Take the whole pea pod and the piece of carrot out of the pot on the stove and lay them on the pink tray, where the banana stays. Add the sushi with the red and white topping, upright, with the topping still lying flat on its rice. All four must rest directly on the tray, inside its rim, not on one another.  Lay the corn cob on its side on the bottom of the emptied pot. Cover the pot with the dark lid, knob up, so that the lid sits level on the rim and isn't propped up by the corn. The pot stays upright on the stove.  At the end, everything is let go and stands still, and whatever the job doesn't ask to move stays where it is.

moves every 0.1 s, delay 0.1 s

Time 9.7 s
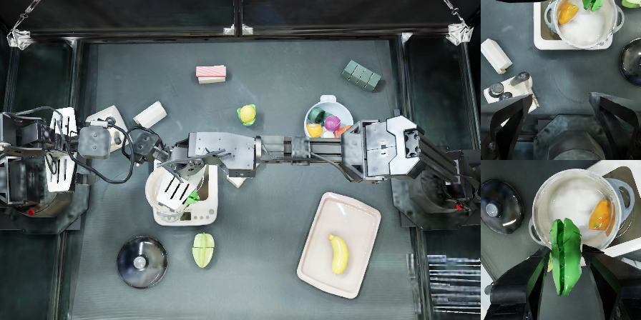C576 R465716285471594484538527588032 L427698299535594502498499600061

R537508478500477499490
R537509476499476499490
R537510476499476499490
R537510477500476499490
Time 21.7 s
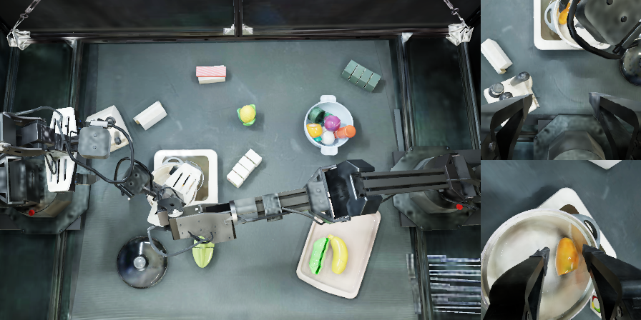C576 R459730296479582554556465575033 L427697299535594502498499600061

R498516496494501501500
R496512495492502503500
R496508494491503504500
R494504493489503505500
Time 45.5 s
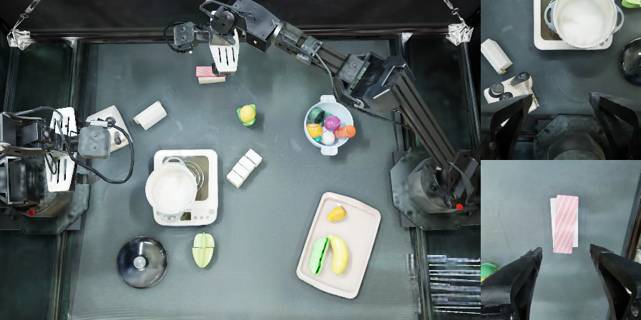C576 R483731368477597497490501600049 L427697299535594502498499600061

R497485500
R498488501
R499491501
R499494500
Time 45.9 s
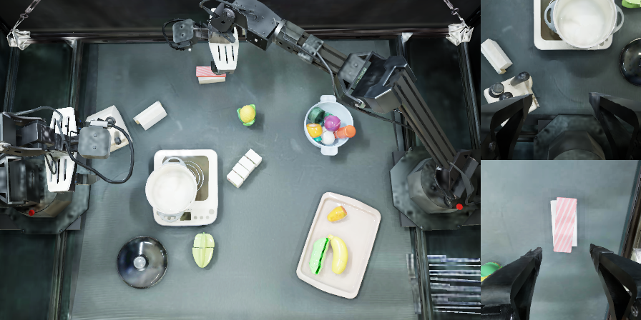C576 R483729368476597497491501600049 L427697299535594502498499600061

R500496500
R500497500
hold
hold
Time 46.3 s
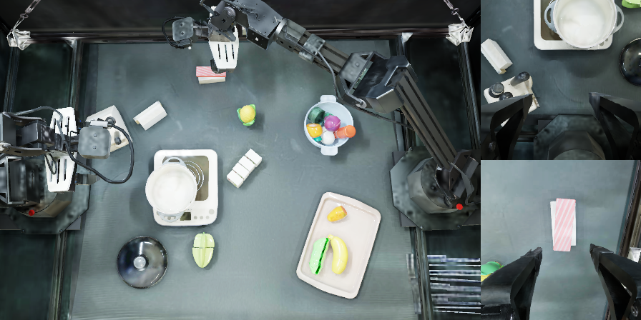C576 R483727368475597497491500600049 L427697299535594502498499600061

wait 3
R497514500
R494527499
R492535498
R493543497
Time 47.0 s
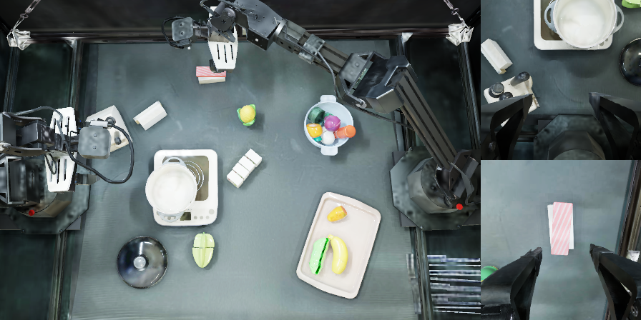C576 R481729369473596499491499600049 L427697299535594502498499600061

R494542495498499497500
R494540494498499497500
R494534493499498498500
R495528495
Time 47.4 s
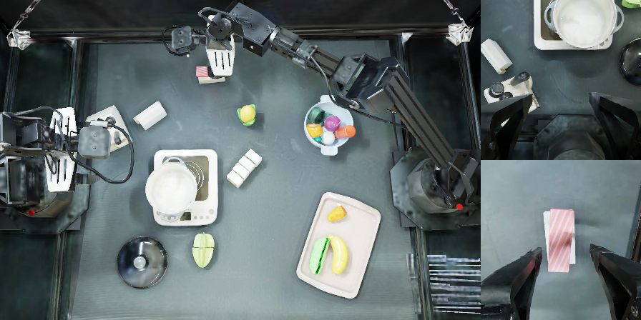C576 R480738369473596498492499600049 L427697299535594502498499600061

R496526495
R498526494498499497500
R499523493498499497500
R499517495
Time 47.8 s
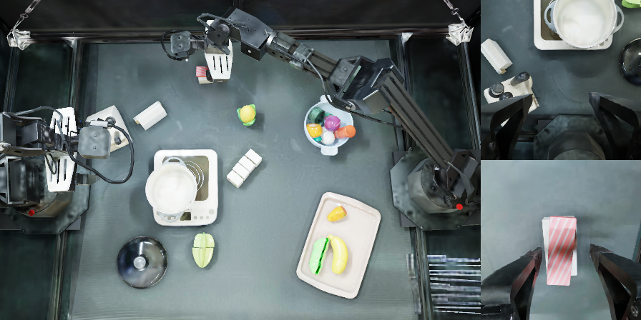C576 R479742369473596498491499600049 L427697299535594502498499600061

R498513495
R498513495
R498513495
R498512495
R499509496499500499460
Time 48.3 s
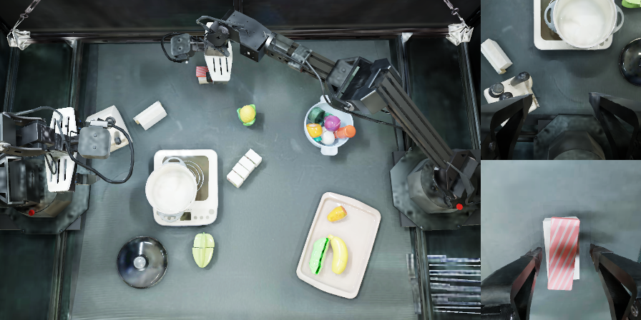C576 R479745368474597498491500600049 L427697299535594502498499600061

R499504498500500499460
R500502500500500500464
R500502499500500500465
R500502499500500500465
